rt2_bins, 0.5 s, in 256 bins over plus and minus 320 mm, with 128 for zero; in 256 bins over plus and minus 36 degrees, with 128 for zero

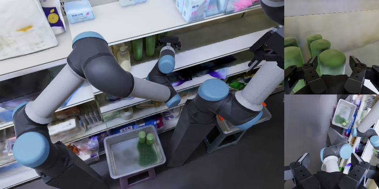R -196 -268 602, 10 -2 -99, 96 27 9, 85. L 418 -361 150, 84 -44 -33, -46 -89 1, 66. Camera -327 66 939, 49 -17 -85, -34 -94 0

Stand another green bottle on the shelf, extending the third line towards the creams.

0 128 128 128 128 128 128 0 124 130 133 128 128 128 56
